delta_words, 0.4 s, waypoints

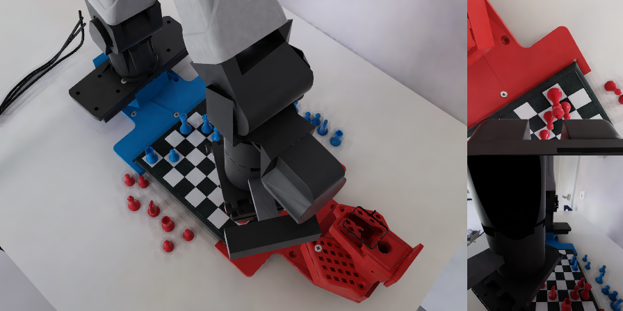R 11 519 245, 0 100 -1, -98 0 -22, 5. Camera 560, 0 89 45, 100 0 0

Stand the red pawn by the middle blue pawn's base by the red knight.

R left 10 up 42 near 13 tipnear 5 ccw 2 tipright 3 close 5
